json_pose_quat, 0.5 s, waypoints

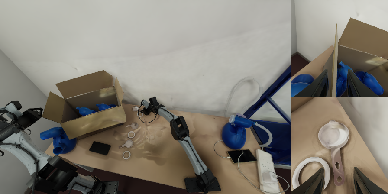R 583 39 22, 39 68 -62, 85 -53 -5, 45. L 322 613 404, 92 17 -36, 31 -86 40, 30. Camera -69 9 880, 69 0 -72, -4 -100 -3
{"right": {"position": [0.583, 0.039, 0.022], "rotation": [0.230, -0.792, -0.428, -0.369], "gripper": 0.045}, "left": {"position": [0.322, 0.613, 0.404], "rotation": [0.074, 0.785, 0.253, 0.561], "gripper": 0.030}}

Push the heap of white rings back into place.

{"right": {"position": [0.593, 0.050, 0.050], "rotation": [0.243, -0.763, -0.432, -0.414], "gripper": 0.044}, "left": {"rotation": [0.074, 0.785, 0.253, 0.560]}}
